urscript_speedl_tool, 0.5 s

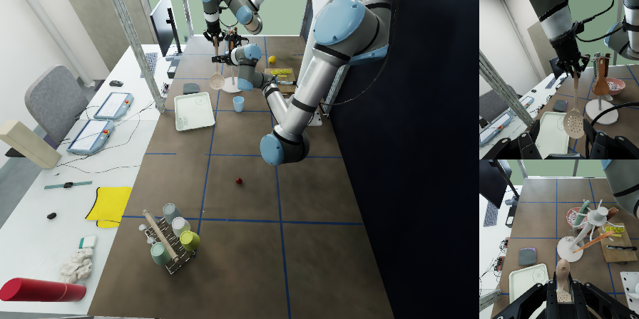R -154 610 1321, 1 94 33, 100 1 -4, 25. L -117 600 1104, -55 48 69, 84 28 47, 83. Camera 999, -1 81 58, 100 1 0

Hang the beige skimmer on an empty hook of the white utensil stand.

speedl(in_tool([0.027, 0.028, 0.014, -0.24, 0.41, 0.44]), a=5) # right
rq_move(254) # right
speedl(in_tool([0.000, 0.000, 0.000, 0.00, 0.00, 0.00]), a=5) # left
rq_move(11) # left
